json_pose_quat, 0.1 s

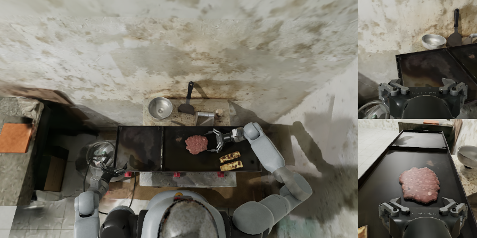R 426 -156 75, -6 81 -59, 99 12 6, 102. L 298 341 180, 79 -23 -57, -26 -97 2, 102. Camera 74 30 1326, 38 -1 -93, 1 -100 2
{"right": {"position": [0.426, -0.156, 0.075], "rotation": [0.321, -0.583, -0.674, -0.320], "gripper": 0.102}, "left": {"position": [0.298, 0.341, 0.180], "rotation": [0.070, 0.879, -0.112, 0.458], "gripper": 0.102}}

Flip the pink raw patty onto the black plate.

{"right": {"position": [0.425, -0.151, 0.076], "gripper": 0.101}}
